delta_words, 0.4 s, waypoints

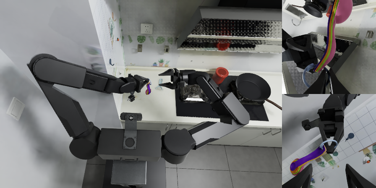R 116 737 523, -99 1 -11, -7 -80 59, 52. L 41 739 520, 80 39 46, -59 34 73, 6. Camera 1271, 1 86 51, 100 -1 0

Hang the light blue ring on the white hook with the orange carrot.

R left 16 up 5 away 14 tipnear 2 ccw 12 tipleft 4 open 1 L tipaway 0 close 6
